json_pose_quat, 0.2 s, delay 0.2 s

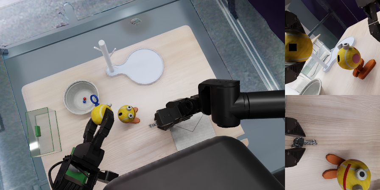R 224 -100 21, 0 43 -90, 100 -1 0, 26. L 306 84 194, 76 -54 -36, 18 72 -67, 56. Camera 146 8 904, 23 -10 -97, -38 -92 0
{"right": {"position": [0.224, -0.100, 0.021], "rotation": [0.153, -0.692, -0.688, -0.155], "gripper": 0.026}, "left": {"position": [0.306, 0.084, 0.194], "rotation": [0.427, -0.081, 0.822, -0.368], "gripper": 0.056}}

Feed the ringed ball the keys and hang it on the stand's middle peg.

{"right": {"position": [0.230, -0.102, 0.066], "rotation": [0.190, -0.687, -0.683, -0.159], "gripper": 0.000}, "left": {"position": [0.305, 0.072, 0.198], "rotation": [0.449, -0.051, 0.799, -0.395], "gripper": 0.040}}
